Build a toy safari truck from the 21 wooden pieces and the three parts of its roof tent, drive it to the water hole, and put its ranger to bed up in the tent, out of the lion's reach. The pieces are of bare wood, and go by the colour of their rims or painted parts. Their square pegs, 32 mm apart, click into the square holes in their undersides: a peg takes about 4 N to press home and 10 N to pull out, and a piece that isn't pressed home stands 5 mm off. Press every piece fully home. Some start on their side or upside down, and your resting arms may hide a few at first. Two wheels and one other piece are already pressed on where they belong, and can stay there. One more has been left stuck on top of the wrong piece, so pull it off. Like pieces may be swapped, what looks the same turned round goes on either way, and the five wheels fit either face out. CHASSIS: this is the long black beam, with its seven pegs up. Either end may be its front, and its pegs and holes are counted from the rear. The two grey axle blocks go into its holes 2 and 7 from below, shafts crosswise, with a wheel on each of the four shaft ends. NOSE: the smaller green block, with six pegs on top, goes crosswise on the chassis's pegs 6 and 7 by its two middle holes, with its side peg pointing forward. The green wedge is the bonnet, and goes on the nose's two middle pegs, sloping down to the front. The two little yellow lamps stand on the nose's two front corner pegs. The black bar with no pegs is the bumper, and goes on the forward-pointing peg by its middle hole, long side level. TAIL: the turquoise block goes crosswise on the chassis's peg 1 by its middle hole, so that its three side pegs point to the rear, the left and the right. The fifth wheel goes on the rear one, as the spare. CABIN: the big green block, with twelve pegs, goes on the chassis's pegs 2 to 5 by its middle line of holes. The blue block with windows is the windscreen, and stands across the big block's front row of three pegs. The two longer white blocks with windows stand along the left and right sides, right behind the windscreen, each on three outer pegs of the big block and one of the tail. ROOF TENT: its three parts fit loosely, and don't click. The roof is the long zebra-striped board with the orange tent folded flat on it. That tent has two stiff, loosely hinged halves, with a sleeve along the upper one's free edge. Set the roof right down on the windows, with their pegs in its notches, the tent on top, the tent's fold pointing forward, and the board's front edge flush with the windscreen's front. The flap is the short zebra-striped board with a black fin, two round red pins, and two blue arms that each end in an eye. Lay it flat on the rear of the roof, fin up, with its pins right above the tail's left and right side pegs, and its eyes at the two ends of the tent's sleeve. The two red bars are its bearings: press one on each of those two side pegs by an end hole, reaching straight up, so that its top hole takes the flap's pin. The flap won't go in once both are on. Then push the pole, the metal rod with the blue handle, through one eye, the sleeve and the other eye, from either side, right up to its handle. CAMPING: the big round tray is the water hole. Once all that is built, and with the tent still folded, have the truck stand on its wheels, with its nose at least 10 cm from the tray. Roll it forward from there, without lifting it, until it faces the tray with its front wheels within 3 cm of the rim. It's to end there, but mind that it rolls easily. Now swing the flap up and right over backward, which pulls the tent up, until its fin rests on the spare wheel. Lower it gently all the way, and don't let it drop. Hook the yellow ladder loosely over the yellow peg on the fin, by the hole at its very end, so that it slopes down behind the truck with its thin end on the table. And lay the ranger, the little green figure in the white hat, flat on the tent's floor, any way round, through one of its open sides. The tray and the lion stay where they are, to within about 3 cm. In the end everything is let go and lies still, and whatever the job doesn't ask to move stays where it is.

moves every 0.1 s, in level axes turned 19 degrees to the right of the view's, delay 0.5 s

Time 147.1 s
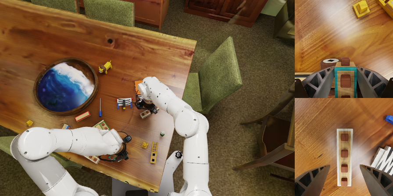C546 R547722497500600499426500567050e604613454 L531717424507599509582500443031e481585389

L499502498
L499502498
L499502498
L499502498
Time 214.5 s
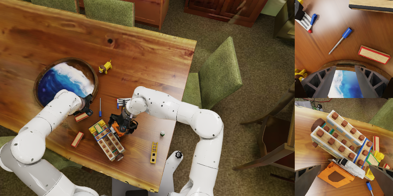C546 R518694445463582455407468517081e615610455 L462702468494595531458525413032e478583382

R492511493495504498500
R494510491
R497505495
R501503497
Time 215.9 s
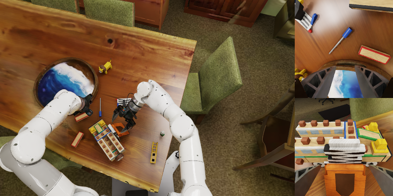C546 R512707450457562434417502556081e601634453 L462702468494595531458526413032e478583382

R492509489497502504500
R490509489
R492508488
R494508490
R497504495500499500477
R499501498500500500477
R499499500500500500488
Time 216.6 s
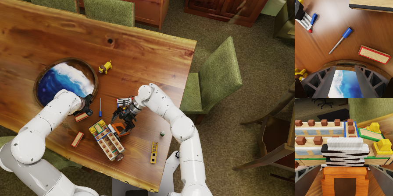C546 R509711446453558433418500557081e601636452 L462702468494595531458526413032e478583382

R499499500500500500489
R499499500500500500489
R499499500500500500489
hold
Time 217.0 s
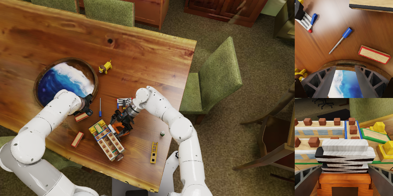C546 R508713444454558433418500557070e600638452 L462702468494595531458526413032e478583382

hold
hold
hold
R501498502507500494490
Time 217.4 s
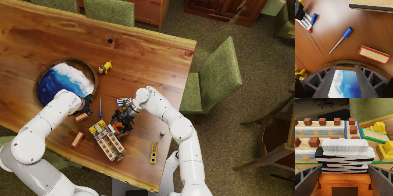C546 R508713444454558433418500557070e601635452 L462702468494595531458526413032e478583382

R504497505514500489490
R507496506520499486490
R508498505523498484490
R509497507526496483490
R511498509527495483490
R518501518531487483490
R525503525535480482490
R531507529534475486490
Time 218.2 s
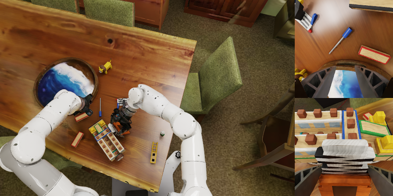C546 R509712447467582452418501558070e599621453 L462702468494595531458526413032e478583382

R535512530532472489490
R537519529529472492490
R534524524526473495490
R535527524524475498490
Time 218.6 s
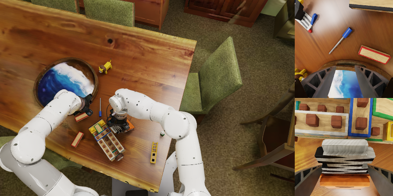C546 R518713457497600499408498538070e591603446 L462702468494595531458526413032e478583382

R534529522522475499490
R527531516516482499490
R519533509510489499490
R508526504504495500490
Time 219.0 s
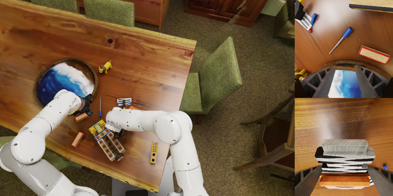C546 R529719469499593537400497503070e587596441 L462702468494595531458526413032e478583382

R505519501e502519508
R499508502e504511507
R500502500
hold
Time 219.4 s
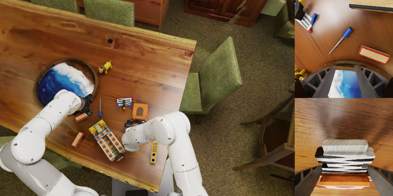C546 R538730477485581557403500476070e585598441 L462702468494595531458526413032e478583382

hold
hold
hold
R500501500500500500514
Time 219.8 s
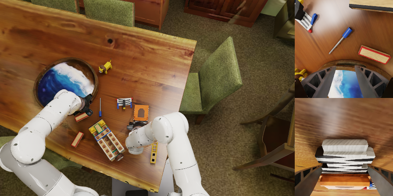C546 R539735477485581557403500475070e584603442 L462702468494595531458526413032e478583382

R500501500500500500512
R500500500500500500509
hold
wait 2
R501501500489500497500
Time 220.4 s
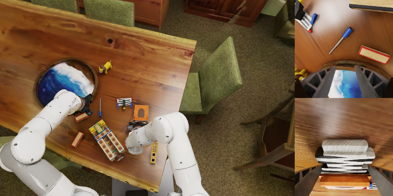C546 R539735477485581557403500475080e585603443 L462702468494595531458526413032e478583382

R501501499477500494500
R500499502476502495500
R500500502478502495500
R498500502488501497477
R498500503498501500477
R500502497499500500488
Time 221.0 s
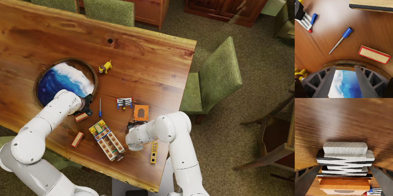C546 R539736476489590542403501474081e588602444 L462702468494595531458526413032e478583382

R500502497499500500489
R500502497499500500489
R500502497499500500489
R500502497
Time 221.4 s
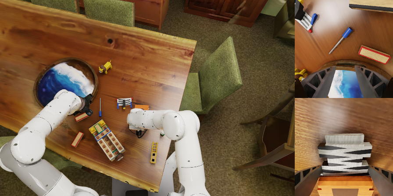C546 R539736477494597525403500476070e594601447 L462702468494595531458526413032e478583382

R500502497
R500502497
R500502497
R500502497
R500502497
R500502497
R500502497
R500493497
R500484497
R496466494500496500490
R494454490500492500490
R486448474500487500490
R481447462500484500490
R475452451499482500490
R474456449500482500490
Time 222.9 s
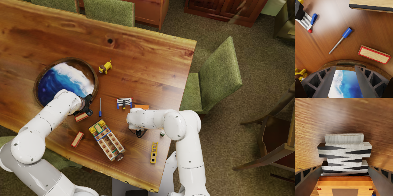C546 R539729475494597524403500474070e595596445 L462702468494595531458526413032e478583382

R472462445500482500490
R472466443500481500490
R471475440501479500490
R469482439501479501490e483490477
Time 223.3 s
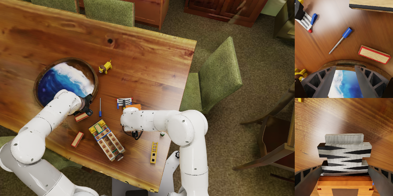C546 R532708462489597522411500455070e598582439 L462702468494595531458526413032e478583382

R478502454501482500490
R485518472501485501490
R494522487500492500490
R500518496
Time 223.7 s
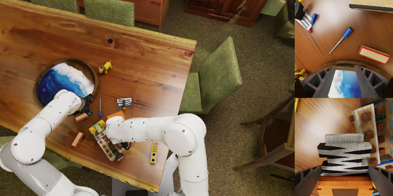C546 R520694438483597518427500432070e595574431 L462702468494595531458526413032e478583382

R500509502e498509508
R500502502e501506507
R498499501
R498499501
